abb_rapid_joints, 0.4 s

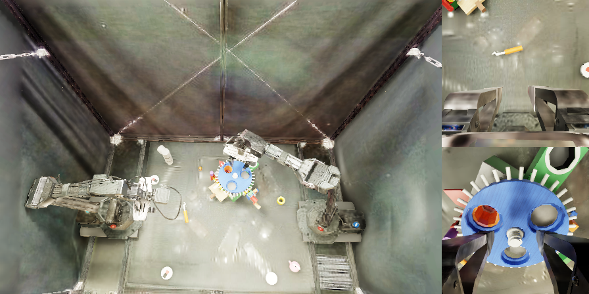R joints -35 20 -13 10 86 74, 212 -76 174, -17 5 -98, -32 -95 1, 47. L joints 0 -38 27 0 84 0, 3 255 275, 0 -29 -96, -100 0 0, 30. Camera -223 0 1250, 44 0 -90, 2 -100 1
T_ROB_R: MoveAbsJ [-34.5,19.5,-13.5,10.3,86.5,74.2], vmax, fine, tool0;
T_ROB_R: g_MoveTo 47.4;
T_ROB_L: MoveAbsJ [-0.4,-37.9,26.5,0.1,83.9,-0.5], vmax, fine, tool0;
T_ROB_L: g_MoveTo 30.3;

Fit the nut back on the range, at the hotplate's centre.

T_ROB_R: MoveAbsJ [-34.6,16.0,-9.5,9.9,84.6,76.2], vmax, fine, tool0;
T_ROB_R: g_MoveTo 54.2;
T_ROB_L: g_MoveTo 29.8;
